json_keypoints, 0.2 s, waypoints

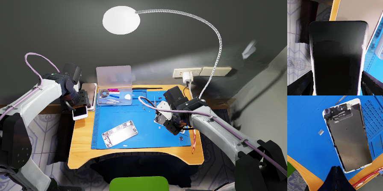R 286 -150 82, 15 9 -98, 76 -64 6, 0. L 364 272 77, 12 6 -99, 30 -95 -2, 63. Camera 19 -34 834, 47 2 -88, 3 -100 0
{"right": {"points": [268.0, -160.7, 199.7, 278.6, -143.6, 81.0, 293.9, -156.5, 82.2]}, "left": {"points": [349.8, 265.7, 196.4, 376.6, 232.8, 76.7, 351.6, 311.9, 78.1]}}

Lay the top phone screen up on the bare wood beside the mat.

{"right": {"points": [238.2, -195.2, 190.8, 237.1, -167.0, 71.3, 276.5, -200.7, 74.2]}, "left": {"points": [324.4, 262.8, 224.9, 352.4, 232.7, 105.5, 327.2, 307.2, 106.7]}}
